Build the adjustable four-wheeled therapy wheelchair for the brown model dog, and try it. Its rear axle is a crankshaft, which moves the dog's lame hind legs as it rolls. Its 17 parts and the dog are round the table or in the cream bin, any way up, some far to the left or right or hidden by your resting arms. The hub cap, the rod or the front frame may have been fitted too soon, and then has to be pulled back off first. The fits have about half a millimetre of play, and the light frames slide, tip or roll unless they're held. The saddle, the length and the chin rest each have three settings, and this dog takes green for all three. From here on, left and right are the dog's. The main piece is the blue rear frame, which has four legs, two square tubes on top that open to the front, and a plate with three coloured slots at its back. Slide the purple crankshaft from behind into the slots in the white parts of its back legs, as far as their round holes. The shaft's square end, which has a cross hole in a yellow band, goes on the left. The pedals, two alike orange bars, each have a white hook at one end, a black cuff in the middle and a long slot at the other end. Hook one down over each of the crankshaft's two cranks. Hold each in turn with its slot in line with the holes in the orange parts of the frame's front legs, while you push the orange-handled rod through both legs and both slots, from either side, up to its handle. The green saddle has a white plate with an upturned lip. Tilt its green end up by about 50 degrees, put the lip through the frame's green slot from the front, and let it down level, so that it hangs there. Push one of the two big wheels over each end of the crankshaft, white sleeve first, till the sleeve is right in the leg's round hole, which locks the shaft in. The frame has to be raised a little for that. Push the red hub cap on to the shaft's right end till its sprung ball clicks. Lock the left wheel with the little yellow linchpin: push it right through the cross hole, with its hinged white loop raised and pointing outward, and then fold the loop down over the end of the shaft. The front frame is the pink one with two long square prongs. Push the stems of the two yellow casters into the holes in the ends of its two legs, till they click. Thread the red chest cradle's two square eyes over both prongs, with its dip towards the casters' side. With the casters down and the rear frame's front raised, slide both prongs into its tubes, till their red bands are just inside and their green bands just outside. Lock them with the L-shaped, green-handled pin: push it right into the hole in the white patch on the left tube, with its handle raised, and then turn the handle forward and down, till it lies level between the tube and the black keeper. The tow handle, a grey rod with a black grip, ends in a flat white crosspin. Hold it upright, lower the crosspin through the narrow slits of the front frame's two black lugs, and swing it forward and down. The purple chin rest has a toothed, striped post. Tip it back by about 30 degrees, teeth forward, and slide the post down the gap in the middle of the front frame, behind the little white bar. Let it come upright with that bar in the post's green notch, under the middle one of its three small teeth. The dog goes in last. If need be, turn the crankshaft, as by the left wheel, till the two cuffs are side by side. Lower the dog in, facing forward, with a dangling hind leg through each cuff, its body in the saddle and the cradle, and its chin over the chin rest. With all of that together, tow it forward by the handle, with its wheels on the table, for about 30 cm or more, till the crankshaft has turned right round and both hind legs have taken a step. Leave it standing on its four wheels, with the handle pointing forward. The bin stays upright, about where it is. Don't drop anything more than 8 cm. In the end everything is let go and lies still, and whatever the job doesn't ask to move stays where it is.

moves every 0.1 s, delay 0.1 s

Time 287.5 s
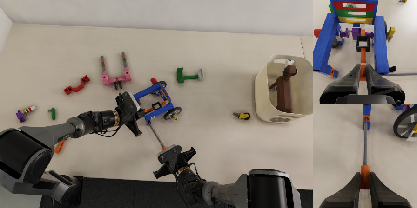C568 R509716289466572560586498552013 L487701322564568536550497414008

L501494501
L501494501
L501496501
L501497501
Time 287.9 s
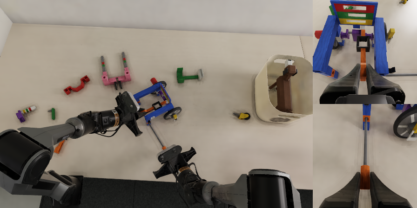C568 R509716289466572560586498552013 L487700322565567536550498414008

L501498500
L501498500
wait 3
L500499500
L498498500500502500492
L496497500499503500492
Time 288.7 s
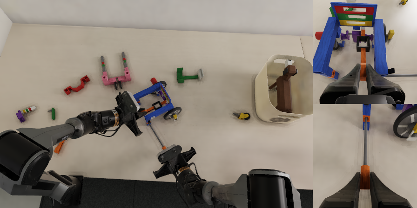C568 R509716289466572560586498551013 L487699322565567536550498413008

L495497500499503501492
L495498500499503501492
L495498500
L496499501
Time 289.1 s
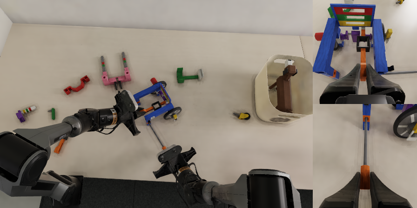C568 R509716289466572560586498551013 L485698322566567533547498412008

L498499501
hold
hold
hold
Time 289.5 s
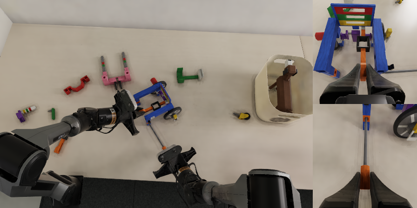C568 R509716289466572560586498551013 L485698322566567533546497411008

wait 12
L499502500
L499503500499500500492
L499506500
L500509500
L500511499
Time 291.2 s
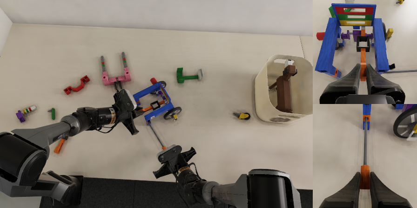C568 R509716289466572560586498551013 L485698323566567533547497412008

L500513499
L500515498
L499517497
L498519496497499501492
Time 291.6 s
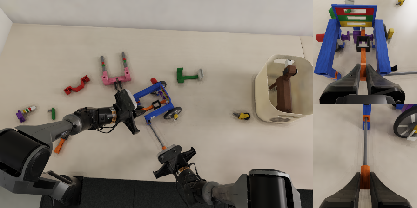C568 R509716289466572560586498551013 L486699324568565534546498411008

L497521496497499502492
L495522495496498503492
L494523494496498504492
L493525493495498504492
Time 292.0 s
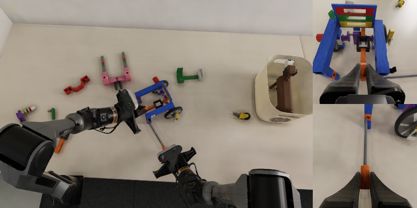C568 R509716289466572560586498551013 L488700324570563534545499411008

L492526493495498505492
L490527492495498505492
L500500500500500500492
L500500500
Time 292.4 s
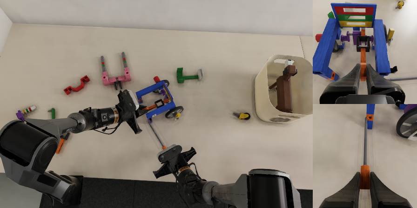C568 R509716289466572560586498551013 L488702325570562535545498411008

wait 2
L499502499
L499502499
L500500499
L500499500
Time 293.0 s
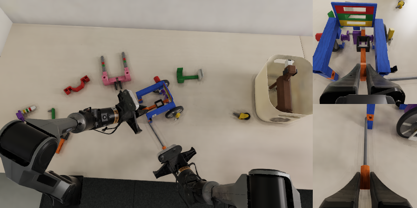C568 R509716289466572560586498551013 L488701325571562535545498411008

hold
hold
hold
hold
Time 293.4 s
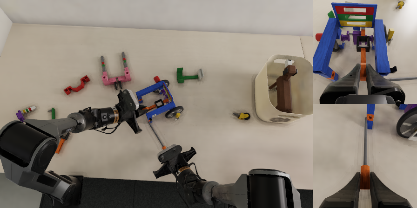C568 R509716289466572560586498551013 L488700325570562535545498411008

L498499499500501501492
L496497499499501503492
L494496499498501504492
L493496498497502505492
L493496498497502505492
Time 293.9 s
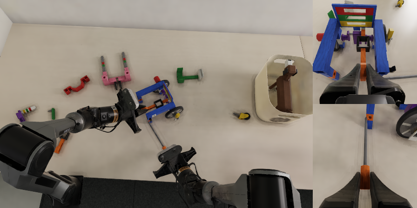C568 R509716289466572560586498551013 L487699325569565533544498410008

L494497498497502504492
L496498499498501502492
L498500499
hold
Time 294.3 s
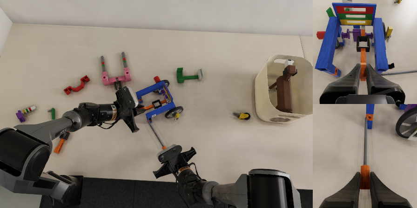C568 R509716289466572560586498551013 L486698324567568530543498410008

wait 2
L499502500
L499503500
L499506500499501500492
L499509500
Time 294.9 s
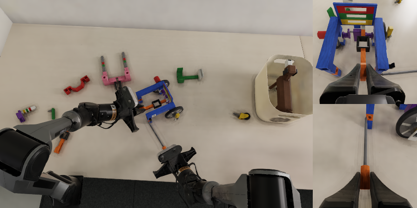C568 R509716289466572560586498551013 L486698325567568530543498410008

L500511499
L500513500
L500515499
L499515499
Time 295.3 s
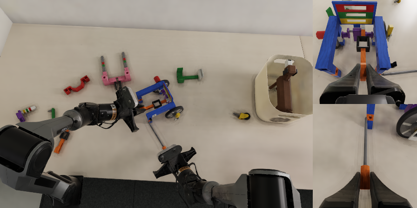C568 R509716289466572560586498551013 L486700325568567530542498409008

L499515498
L499516497
L499516496497499501492
L499516496497499501492
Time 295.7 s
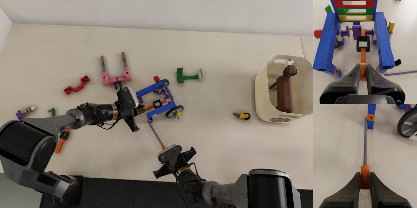C568 R509716289466572560586498551013 L486702326568567530542499409008

L499515495497499501492
L499515495
L499515495
L499516495
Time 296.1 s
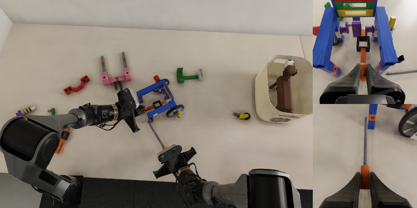C568 R509716289466572560586498551013 L486704326568567531542499409008

L499514495
L499513495
L498511494
L498510494
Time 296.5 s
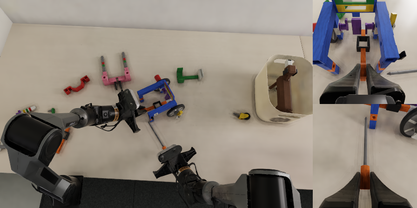C568 R509716289466572560586498551013 L487706326568567531542499409008

L498510494497500501492
L498509494497500501492
L498509494497500501492
L498509494497500501492
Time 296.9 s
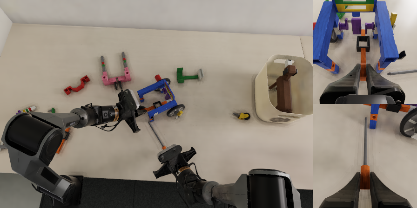C568 R509716289466572560586498551013 L487706326568567530542499409008

L498508495
L499505496
L500502497
hold
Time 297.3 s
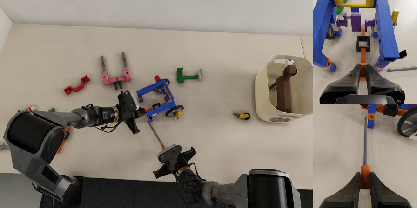C568 R509716289466572560586498551013 L486708325567568529543497410008

hold
L501500498500498500492
L502501497500496499492
L503501497501495499492
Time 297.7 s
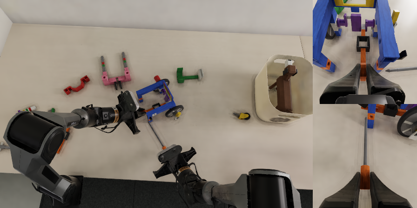C568 R509716289466572560586498551013 L486708325567568530544496410008

L503500497501496500492
L502500498
hold
hold
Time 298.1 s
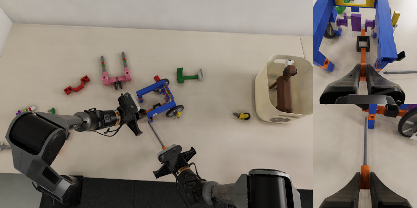C568 R509716289466572560586498551013 L487709324567567533548496412008

hold
hold
R501500499500502500490
R502499498500504500490
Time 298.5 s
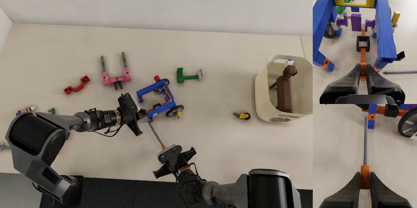C568 R509716289466572560586498551013 L487709324566567533548496412008

R504499498500506500490
R505498498500508500490
R504498501501506500490
R502498503501504500490
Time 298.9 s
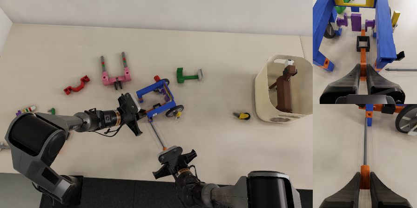C568 R510716288469573562589499545013 L487709324566567533548497412008

R501498504
R501499503
R501499502
R501499502
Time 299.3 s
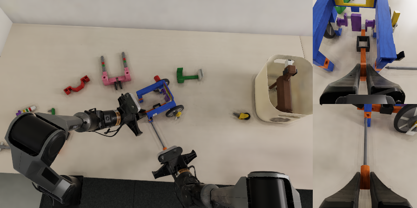C568 R510715288470572562589499545013 L487709324566567533548497412008

R501499503
R501499502
hold
hold
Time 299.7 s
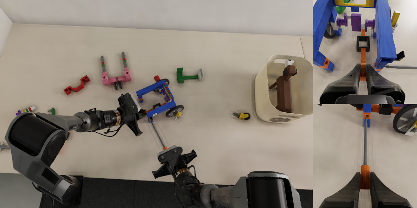C568 R510715288470572563590499544013 L487709324566567533548497412008

hold
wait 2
R500501501501500500490
R499503502501501501490
R499502502
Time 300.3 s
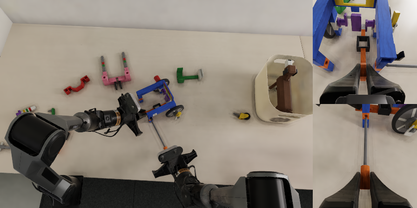C568 R511716289471572563590498544013 L487709324566568533548497412008

R498501501
hold
hold
hold
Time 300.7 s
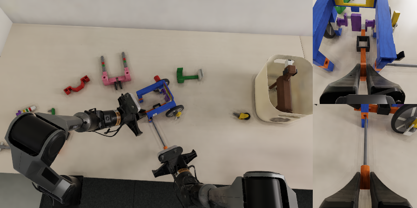C568 R510716289471571564590498543013 L487709324566568533548497412008

hold
hold
hold
hold
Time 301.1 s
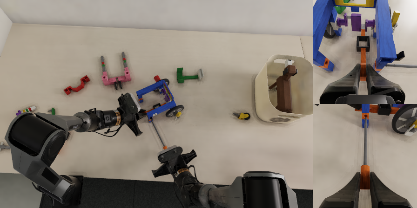C568 R510716289471571564590499543013 L487709324566568533548497412008

hold
R500499500
R499498500
hold
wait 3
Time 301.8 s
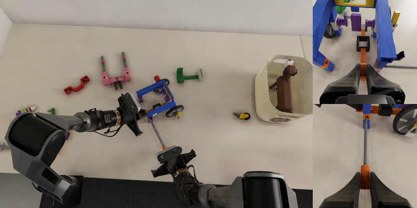C568 R510716289470571564590499544013 L487709324566568533548497412008

hold
hold
hold
hold
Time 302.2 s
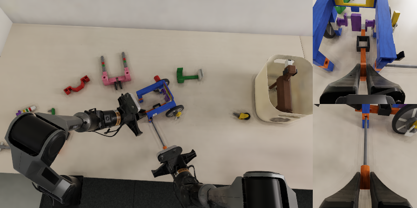C568 R510716289471571564590498543013 L487709324566568533548497412008

hold
hold
hold
hold
R501501499
R501501499500499500490
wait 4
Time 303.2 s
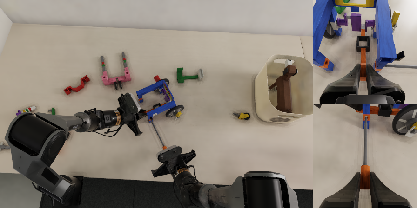C568 R510715289470571564590499544013 L487709324566568533548497412008

R502501500
R502501500
hold
hold
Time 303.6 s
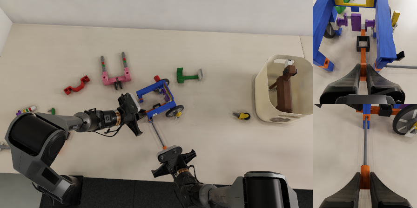C568 R510716289470571564590499544013 L487709324566568533548497412008

hold
hold
hold
R500501500
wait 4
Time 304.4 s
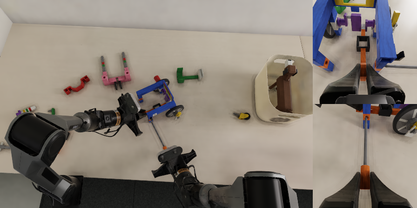C568 R510716289470571564590499544013 L487709324566568533548497412008

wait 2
R500501502
R499501503
R499501504
R499502504499501499490
R498502504
R497502503
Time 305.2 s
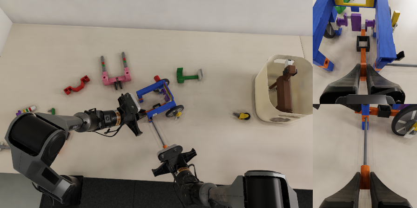C568 R510716290470571564590498544013 L487709324566568533548497412008

R496501504
R495501506
R494501508
R494501508
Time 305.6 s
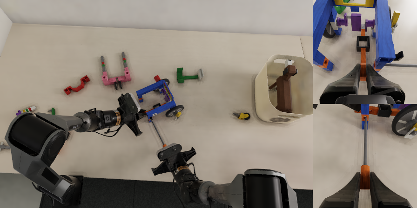C568 R509716291470572563590498544013 L487709324566568533548497412008

R494500509
R494500509
R495501508
R495501508
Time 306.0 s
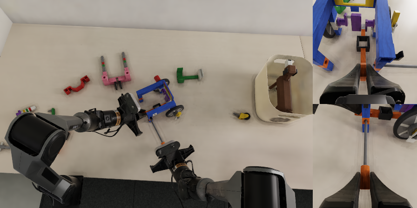C568 R508716294470572563590498544013 L487709324566568533548497412008

R495501507
R495500507
R496500506
R496500506
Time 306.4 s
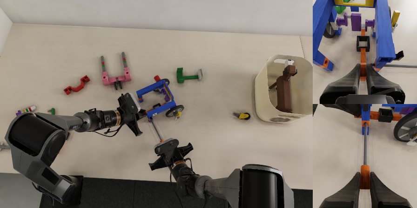C568 R507716295470572563590498544013 L487709324566568533548497412008

R496501507
R495501508
R494501509
R495501507
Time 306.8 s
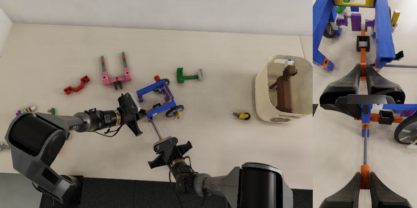C568 R506716297470572563590498544013 L487709324566568533548497412008

R496501508
R494500510
R495501509
R495501509
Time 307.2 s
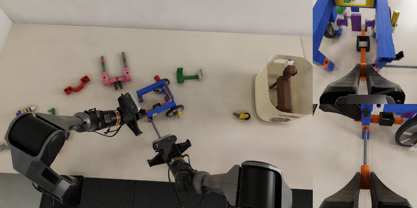C568 R506716298470572563590499544013 L487708324566567533548497412008

R495501508
R496501507
R497501505
R497501504
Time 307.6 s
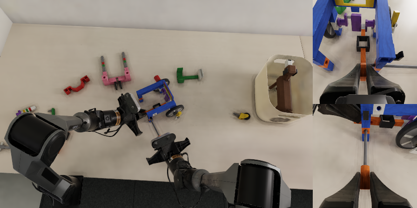C568 R505716299470572563590499544013 L487708324566567533548497412008

R497501504
R497501504
R498501502
hold
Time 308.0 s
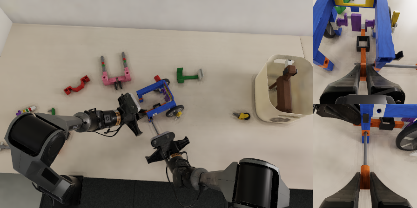C568 R505716301471571564590498543013 L487708324566567533548497412008

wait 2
L500500500500500500514
L500500500500500500509
L499500500500500500506
hold
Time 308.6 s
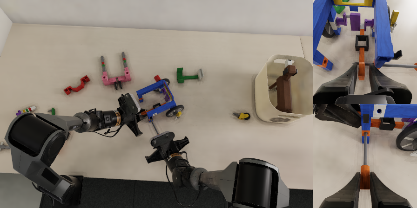C568 R504716301471571564590499543013 L487709323566568533547497412017

L500499502
L500499502
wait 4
L499498500
L497497499
L493494497
L490492496
L487489494
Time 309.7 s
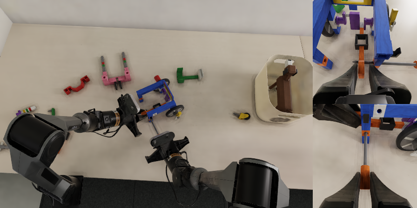C568 R504716301471571563590499543013 L486708323566568532547497412017

L486488494
L485486493
L484484492
L480482495501498501500
